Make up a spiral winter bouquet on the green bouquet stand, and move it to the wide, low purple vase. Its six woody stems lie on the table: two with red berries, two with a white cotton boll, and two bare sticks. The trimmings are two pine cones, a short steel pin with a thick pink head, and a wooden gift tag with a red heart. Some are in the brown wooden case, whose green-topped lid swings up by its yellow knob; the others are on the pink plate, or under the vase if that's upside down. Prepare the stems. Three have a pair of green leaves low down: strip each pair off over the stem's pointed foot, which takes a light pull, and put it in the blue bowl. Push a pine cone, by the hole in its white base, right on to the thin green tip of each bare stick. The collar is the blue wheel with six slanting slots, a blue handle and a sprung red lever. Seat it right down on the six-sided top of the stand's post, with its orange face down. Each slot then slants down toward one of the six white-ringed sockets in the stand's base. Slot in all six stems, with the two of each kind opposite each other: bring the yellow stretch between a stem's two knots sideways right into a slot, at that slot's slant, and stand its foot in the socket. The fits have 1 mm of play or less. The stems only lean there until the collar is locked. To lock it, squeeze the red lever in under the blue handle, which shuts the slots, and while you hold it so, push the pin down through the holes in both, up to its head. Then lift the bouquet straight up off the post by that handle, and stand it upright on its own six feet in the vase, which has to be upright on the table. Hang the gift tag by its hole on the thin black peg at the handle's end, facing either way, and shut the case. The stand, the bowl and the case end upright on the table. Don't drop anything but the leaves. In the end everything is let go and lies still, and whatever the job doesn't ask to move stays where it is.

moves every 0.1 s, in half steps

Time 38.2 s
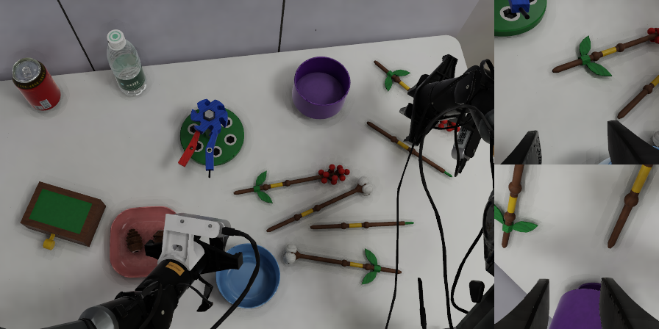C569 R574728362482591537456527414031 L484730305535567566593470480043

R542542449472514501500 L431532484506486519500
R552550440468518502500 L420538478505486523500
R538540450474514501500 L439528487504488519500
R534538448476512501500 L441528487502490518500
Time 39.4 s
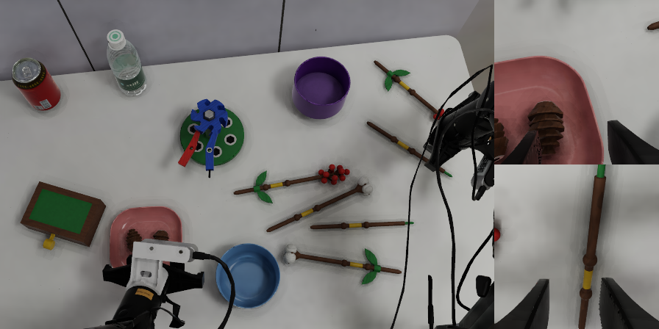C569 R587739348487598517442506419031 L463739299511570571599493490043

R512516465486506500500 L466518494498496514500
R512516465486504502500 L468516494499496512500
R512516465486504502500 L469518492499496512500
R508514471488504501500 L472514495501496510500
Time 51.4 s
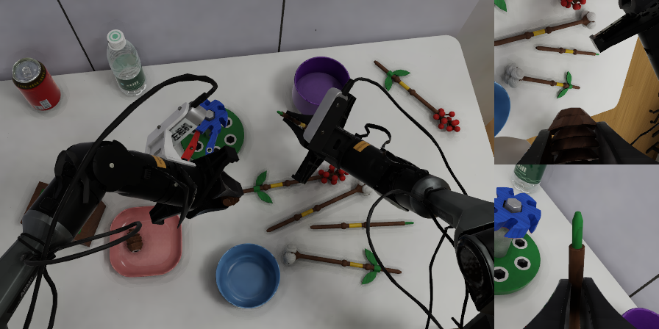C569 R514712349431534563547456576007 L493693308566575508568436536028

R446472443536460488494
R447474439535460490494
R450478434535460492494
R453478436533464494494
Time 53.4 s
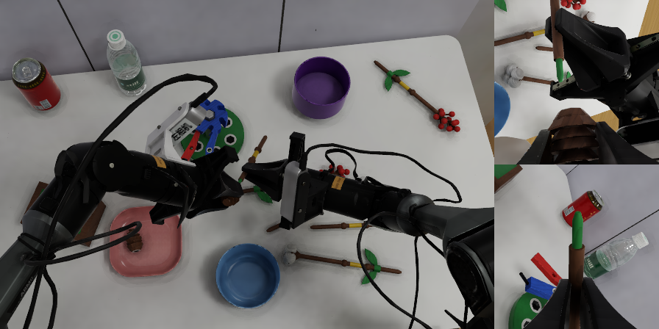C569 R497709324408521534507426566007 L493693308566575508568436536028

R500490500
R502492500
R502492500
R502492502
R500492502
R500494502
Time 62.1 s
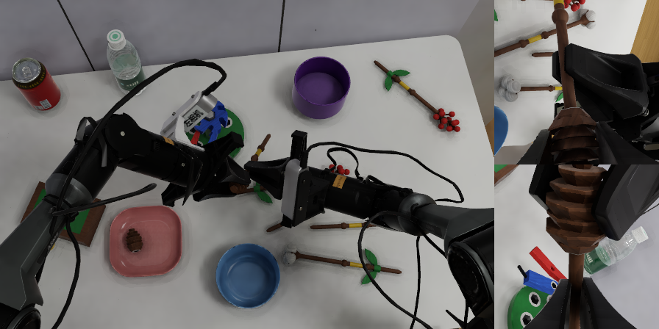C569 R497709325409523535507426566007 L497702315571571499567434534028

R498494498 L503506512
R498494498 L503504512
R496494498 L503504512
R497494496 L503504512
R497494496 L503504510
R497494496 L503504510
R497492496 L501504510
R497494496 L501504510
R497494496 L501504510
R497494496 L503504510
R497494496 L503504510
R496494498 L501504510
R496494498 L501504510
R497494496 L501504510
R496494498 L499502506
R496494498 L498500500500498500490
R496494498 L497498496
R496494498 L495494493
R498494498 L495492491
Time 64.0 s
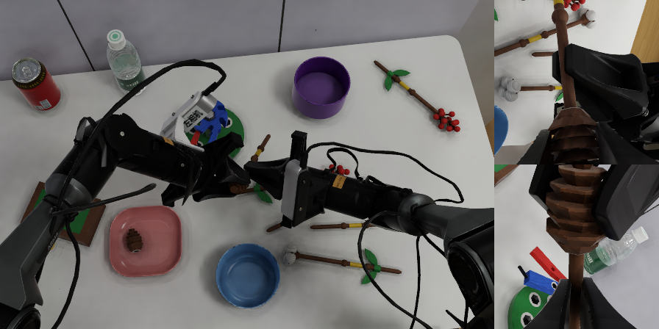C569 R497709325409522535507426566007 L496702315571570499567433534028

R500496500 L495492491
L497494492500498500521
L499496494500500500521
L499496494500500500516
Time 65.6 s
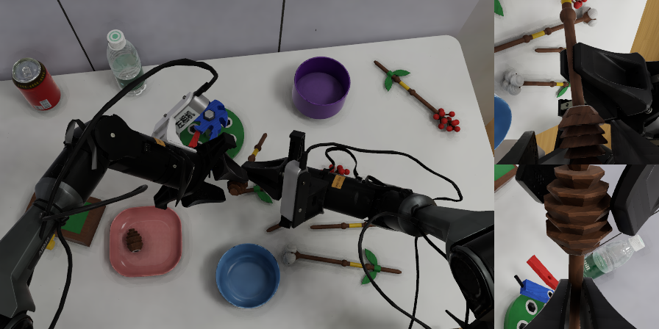C569 R496707324408521534507425565007 L493699314571571499566434535048

R498504498 L467460506
L473464507
L481486524510502499538
L485504542516506498538
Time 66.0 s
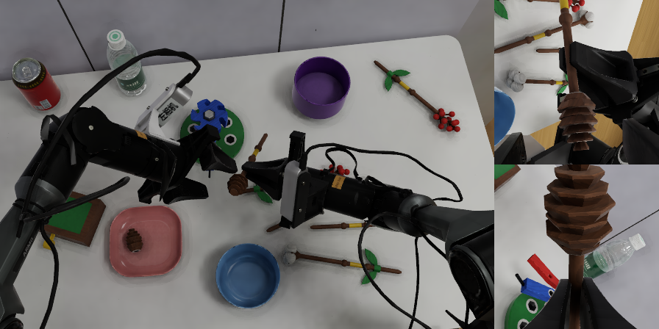C569 R497708324408521534507425565007 L489695315571570500566433534072

L480520562527512495523
L477534576531516496500
L482530564525512495500
L482530568529510495500
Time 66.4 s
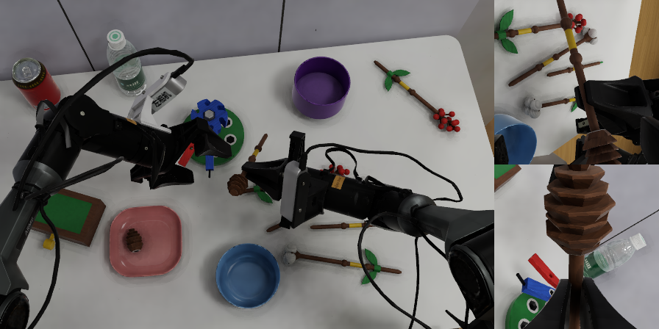C569 R497708324408521534507425566007 L485700323572570502568430521085

L477534574531510494500
L480530568529510493500
L474534569529510495500
L469536573533510496500
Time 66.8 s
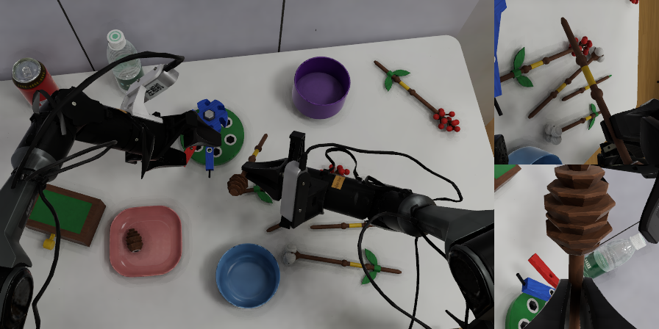C569 R497708324408521534507425566007 L480706332574567507567426504085

L472532567531510498500
R492488513500500502494 L468536567531508498500
R485476528502502504494 L462540568532508500500
R482474532501502506494 L464538562530508500500
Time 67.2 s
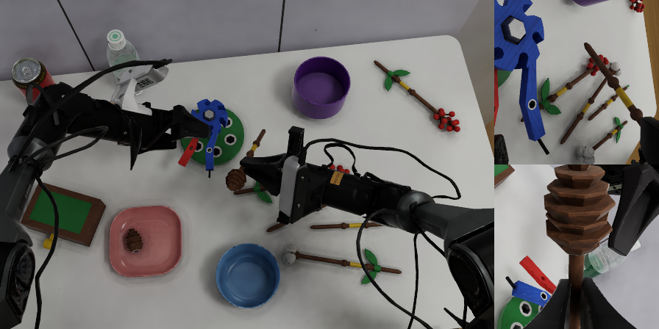C569 R495706327408519535509424565007 L475713341575565512567426488085

R471468543499502508494 L460540562530506500500
R462462552497502510494 L456542563532506500500
R459460556497504512494 L457540559530506502500
R453464559493504511494 L455542557530506504500
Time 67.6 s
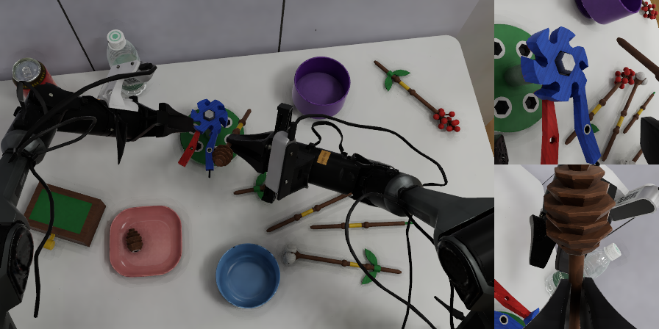C569 R489700335408514536514425565007 L467720349575564518566430474085

R448470560489504511494 L451544557530506504500
R448474560487504510494 L453542553530506504500
R444482562484504512494 L460538546526504503500
R440488561482504514494 L465532540524502503500
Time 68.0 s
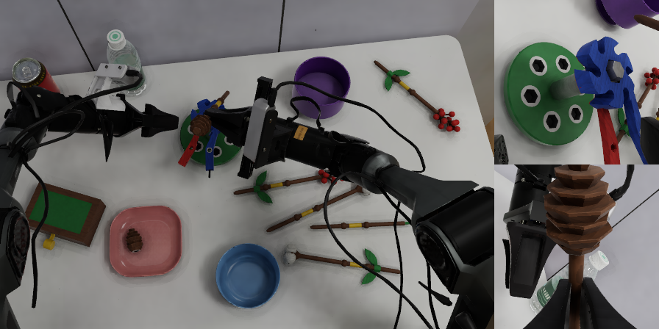C569 R482697343407510536519430569007 L461727354574563523566435463085

R441492557482504514494 L469526537520502502500
R443508556476506511494 L481516528514500502500
R445520558473506511494 L489508521508498501500
R456522547475506509494 L494502515
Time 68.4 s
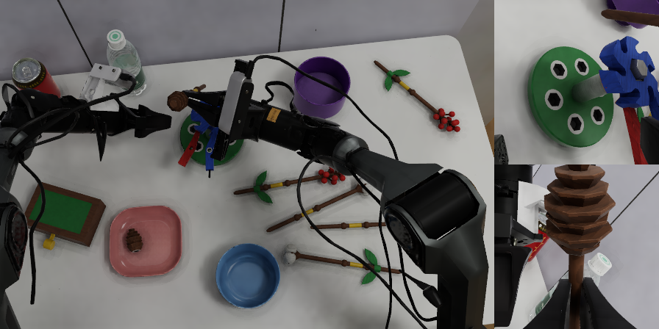C569 R471699354408508537526442577007 L457730357574562526567439458085

R469534537477506505494 L496500514
R479540528482504500494 L496500514
R481542524484504498494 L496500514
R485536520486504498494 L497502512
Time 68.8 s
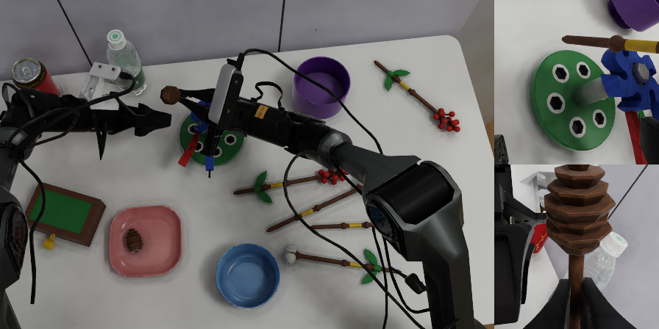C569 R468708358408511539529451582007 L457730358574562527567439457085

R488522513490502499494 L499502508
R491516509492502499494
R493512507
R493512507496500498494
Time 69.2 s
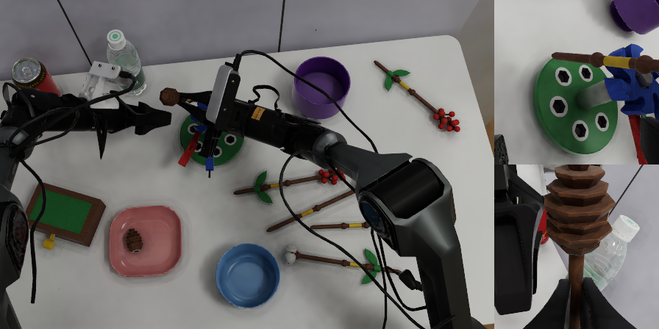C569 R467712359409514539529454584007 L457730359574562528567439457085

R493510507497500496494
R493508507
R495510505498500496494
R496510503
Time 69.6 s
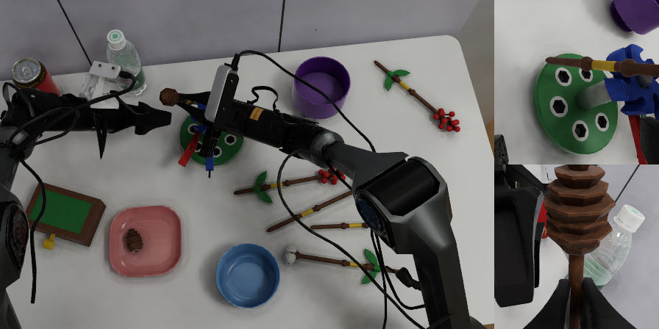C569 R467715360409516539529457585007 L457730359574562528567439457085

R496506502
R496500502
R496494502
R496492502
R496492502
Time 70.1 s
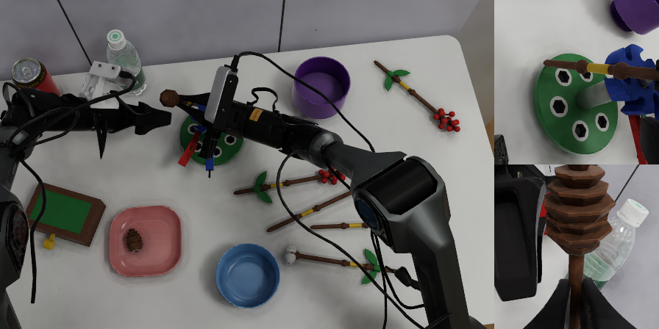C569 R467716360409516539529457585007 L457730359574562528567439457085

R496494502
R496494500
R498496500
hold
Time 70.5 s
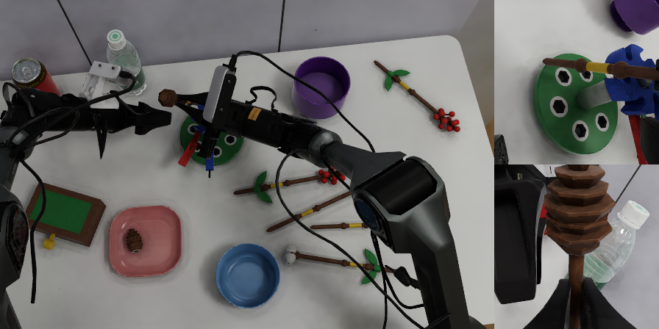C569 R466716360409517539528456585007 L457730359574562528567439457085

hold
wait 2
R504494500496502502494
R508490501494504503494
R514490502491504505494
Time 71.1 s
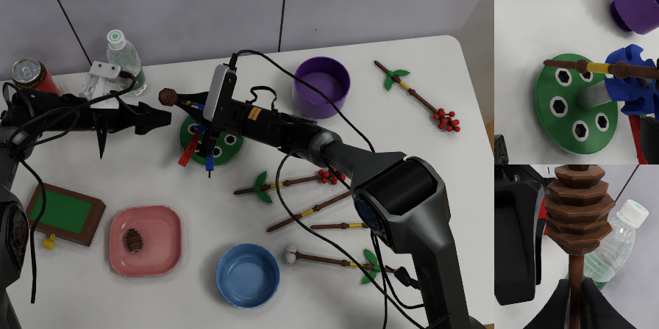C569 R466715360409517539529458586007 L457730359574562528567439457085

R518492500489506507494
R518494502489506507494
R518494502491506507494
R514490504495504505494
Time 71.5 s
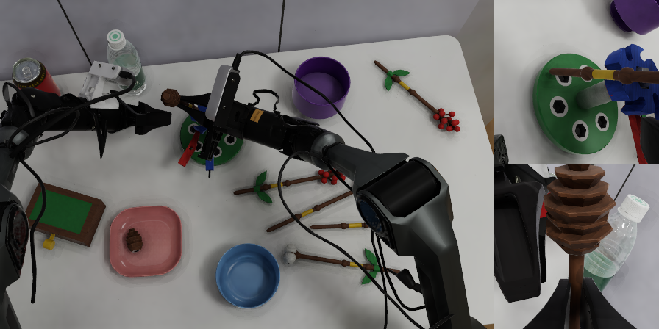C569 R468716360410518539531462587007 L457730359574562528567439457085

R511490505497504506494
R509490505
R510490503
R508490503
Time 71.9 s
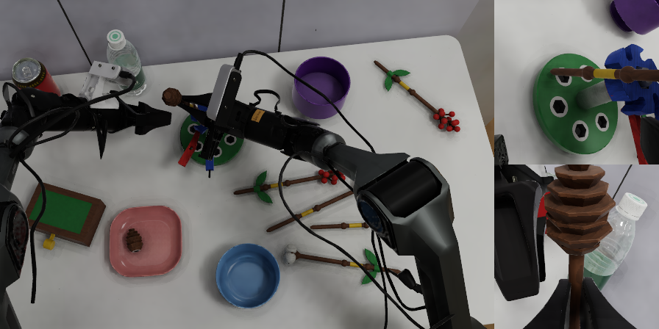C569 R468716360410518540532463588007 L457730359574562528567439457085

R508490503
R507490505
R506494503
hold
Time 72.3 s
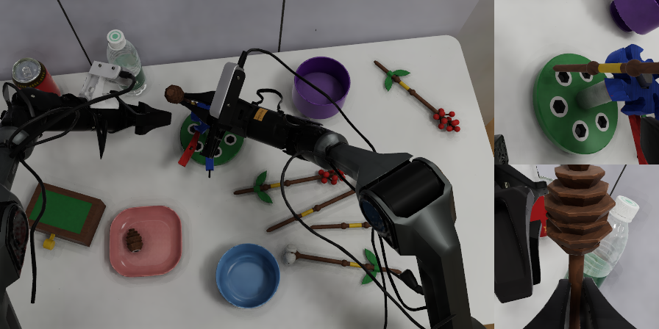C569 R469714360410516541533464587007 L457730359574562528567439457085

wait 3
R498504500500498498494
R498506502500498496494
R498506502
R498508502
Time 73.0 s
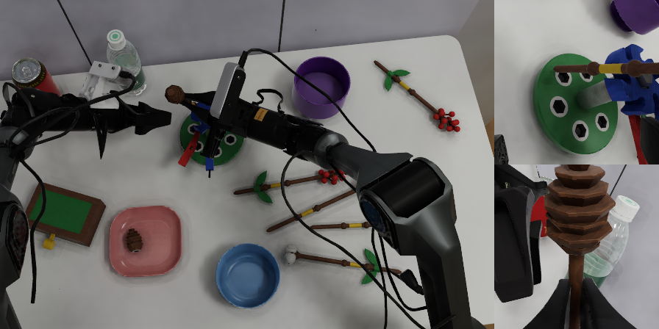C569 R469714360410516540533464587007 L457730359574562528567439457085

R500508502503498494494
R498508502503498494494
R498508504
R498508504
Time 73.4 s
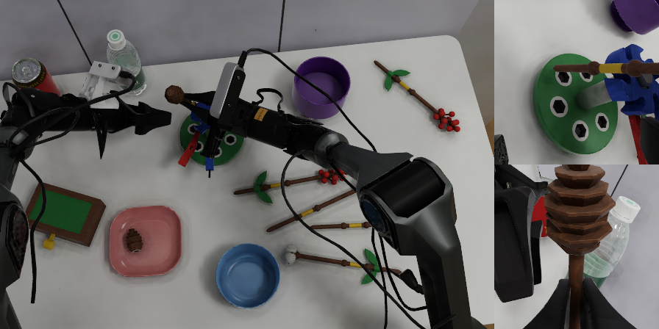C569 R469714360410516540532463587007 L457730359574562528567439457085

R500508502
R500510502
R500510502
R500506502
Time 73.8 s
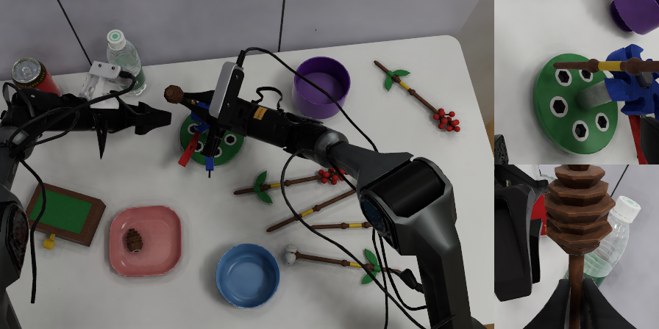C569 R469714360410517540531462587007 L457730359574562528567439457085

R500506500
R500506500
R500506500
hold
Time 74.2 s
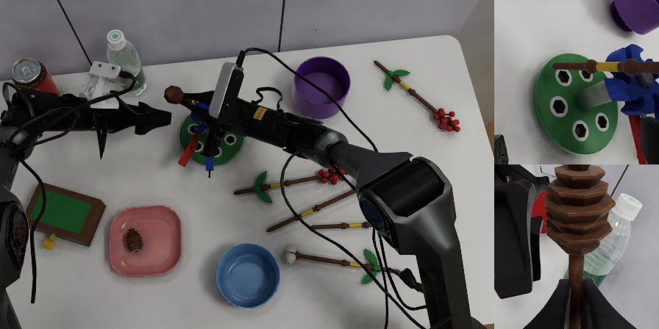C569 R469715360410518540531462587007 L457730359574562528567439457085

hold
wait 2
R502498498498500502494
R504496497
R506498497494502501494
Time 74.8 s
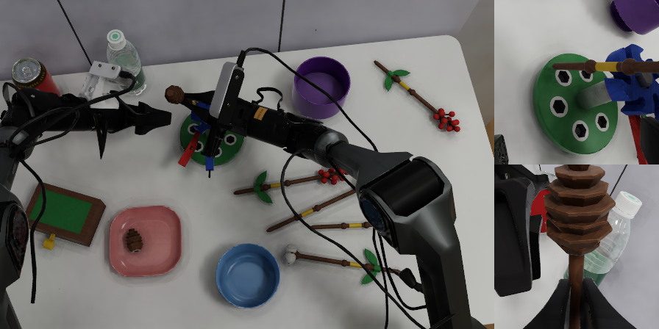C569 R469715361410518540532463587007 L457730359574562528567439457085

R507498493492502501494
R507494491494502503494
R507488489
R508490487
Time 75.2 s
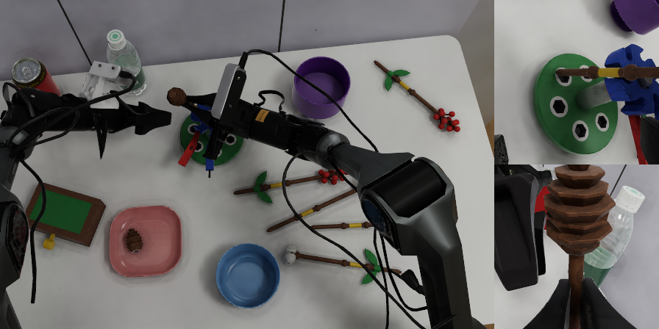C569 R470716360410519540532465588007 L457730359574562528567439457085

R508492487
R507494489500500504494
R507498489
R505494491505498507494
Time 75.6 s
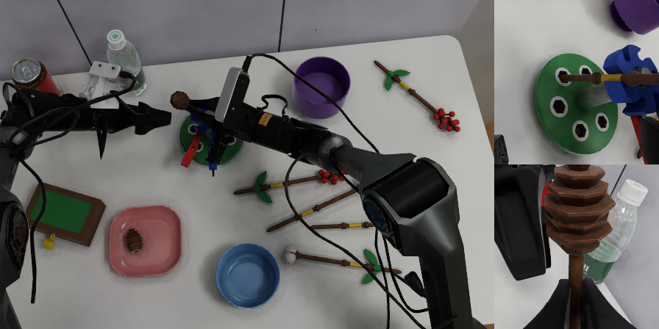C569 R471717358410519540532467589007 L457730359574562528567439457085

R505494491507498507494
R505494493505498507494
R505498495503498504494
R504500497
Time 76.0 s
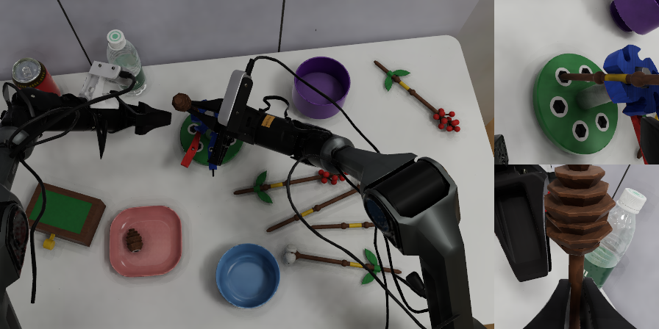C569 R472716357409516539532465588007 L457730359574562528567439457085

R502502496
R500502496
R500502496
R500500496
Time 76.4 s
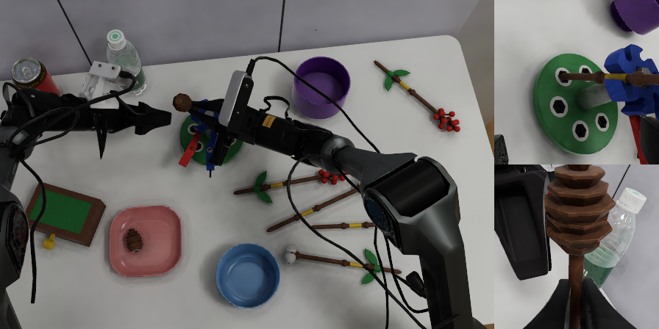C569 R472717357409516539532465588007 L457730359574562528567439457085

hold
hold
hold
hold
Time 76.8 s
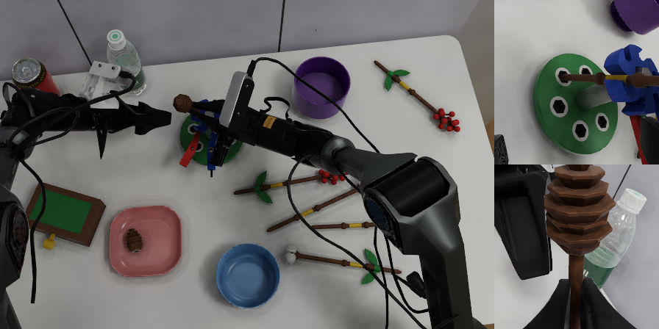C569 R472717357409516539532465588007 L457730359574562528567439457085

R500500500500502500514
R500500500500500500514
R500500500500500500509
hold
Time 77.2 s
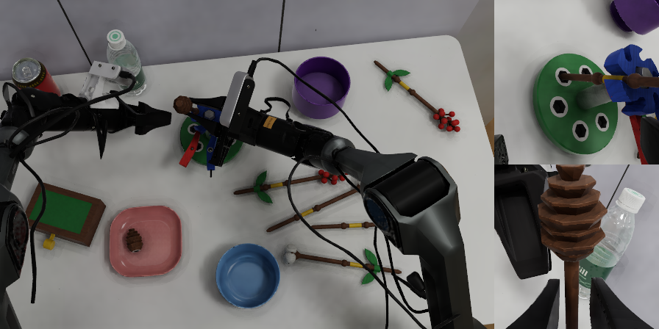C569 R472717357409515539532465588019 L457730359574562528567439457085

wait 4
R507498495
R513494492
R528492487502500498500
R538484486504502498500
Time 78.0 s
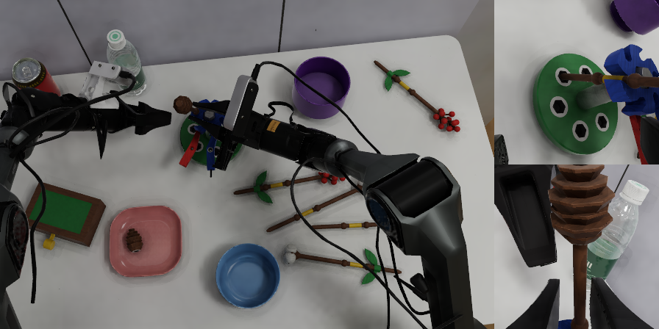C569 R475718356410517539532466588019 L457730359574562528567439457085

R539480493505508489511
R534484498504514480511
R530488506504520468506
R527494511501526462500
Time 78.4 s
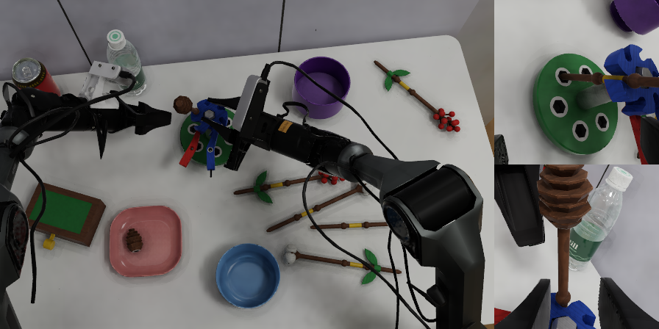C569 R480716355414524545534462586030 L457730359574562528567439457085

R528502505497526459500
R531508498493526457500
R540516487489524456500
R545522477485522456500
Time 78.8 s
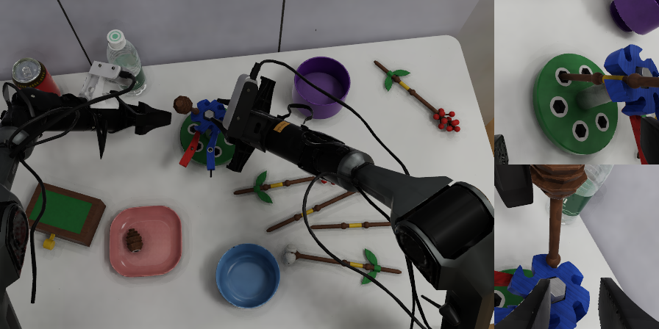C569 R486718355431546556536455582030 L457730359574562528567439457085

R550530466481520457500
R554536456479518457500
R555540446477514457500
R556542440477512459500
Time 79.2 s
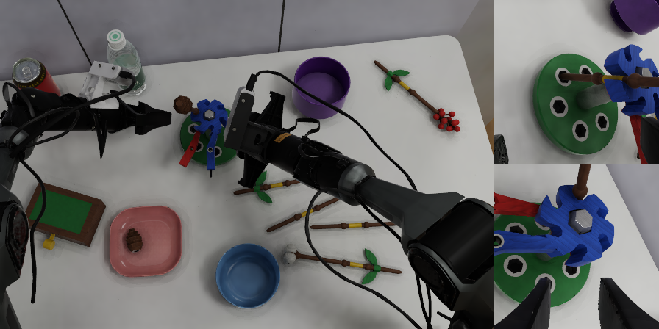C569 R494724348450567554532456584030 L457730359574562528567439457085

R541528457483508472500
R540526454481506472500
R545528447479506471500
R538524450481504474500
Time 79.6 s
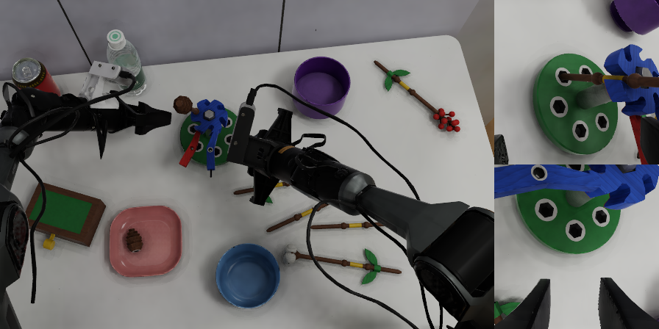C569 R501729341464580548529460587030 L457730359574562528567439457085

R543528445479504473500
R546528439479502471500
R541524442481502476500
R546524439479502473500
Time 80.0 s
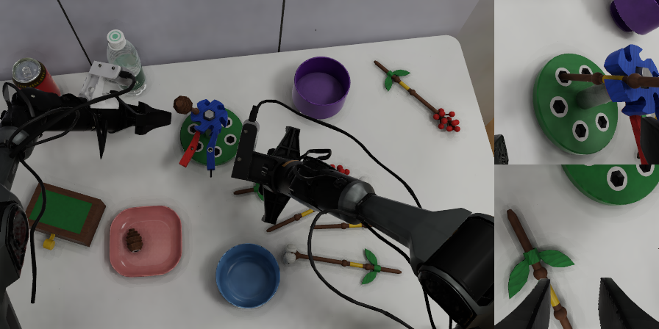C569 R508734332476589539525466591030 L457730359574562528567439457085

R548524433477500471500
R546520439479500473500
R548518435477500473500
R551518430475500473500
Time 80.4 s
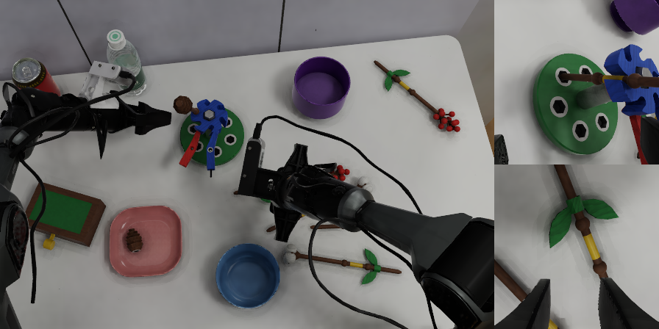C569 R515738323490595528521474594030 L457730359574562528567439457085

R546516433477500475500
R549514429475498473500
R551510426475498473500
R549508431477498475500
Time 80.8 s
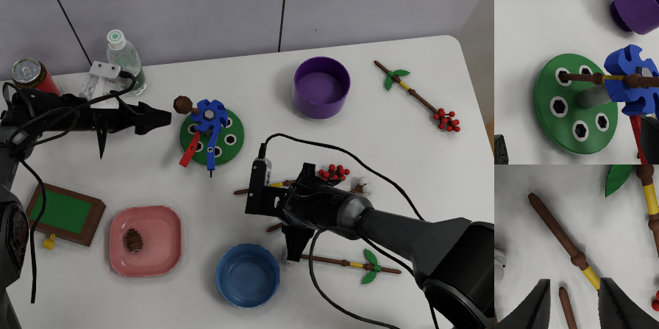C569 R521741314501598518518483597030 L457730359574562528567439457085

R546504435477498475500
R543500441479496477500
R539498446480496480500
R534498452484498484500
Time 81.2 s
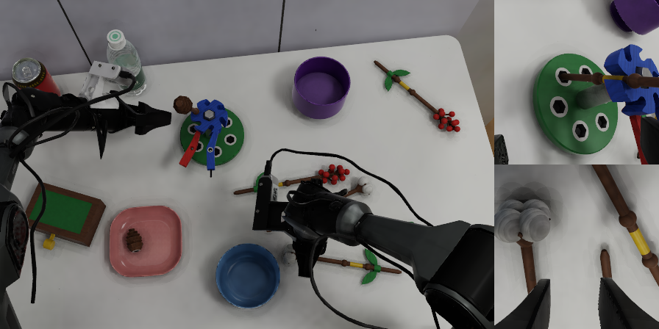C569 R527742304513599506516492598030 L457730359574562528567439457085

R527498463488498486500
R524496469489498489500
R521496472491498489500
R521496472491498491500
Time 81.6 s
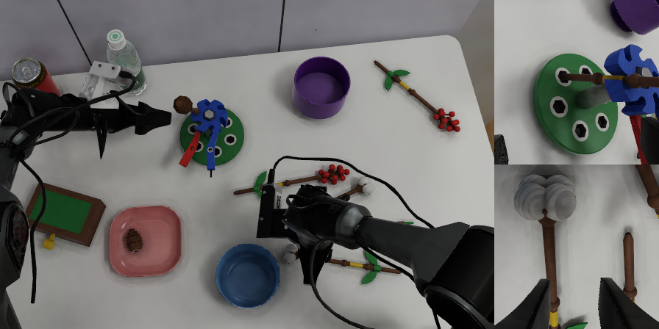C569 R530742301517598502515496599030 L457730359574562528567439457085

R519494472491498491500
R519494474491498491500
R519494474491498491500
R517494478493498493500
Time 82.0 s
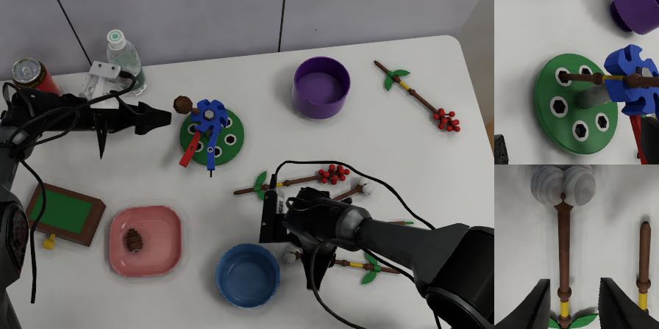C569 R532742298521598498515499599030 L457730359574562528567439457085

R512494483495498493500
R510494487495498495500
R509494489
R509494491
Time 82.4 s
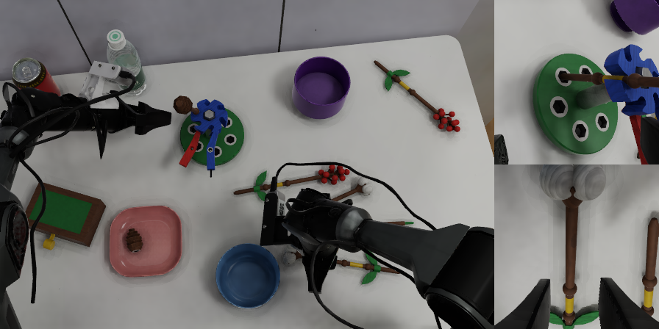C569 R532742297521598497514500599030 L457730359574562528567439457085

R507494493
R507496493
R504496497
hold
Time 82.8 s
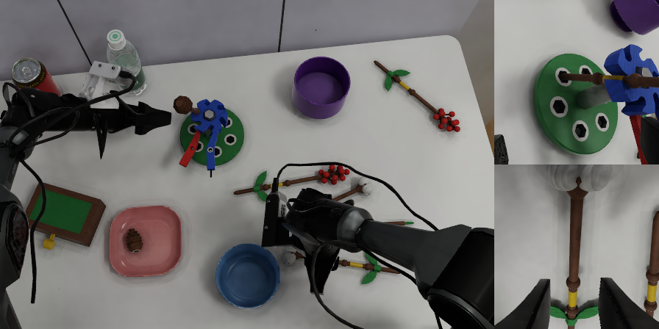C569 R533741296523597496514501599030 L457730359574562528567439457085

hold
hold
hold
R500514500502502500500 L504476498503500504460
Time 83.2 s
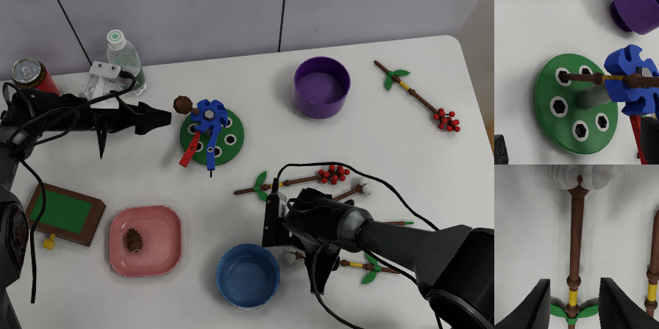C569 R533741296523597496514501599030 L457730359574562528567439457078

R502526500 L510454499507498507460
R502536502 L510428497511496509466
R502542502 L515412494513494512485
R503544504502504500500 L516412488511494511495
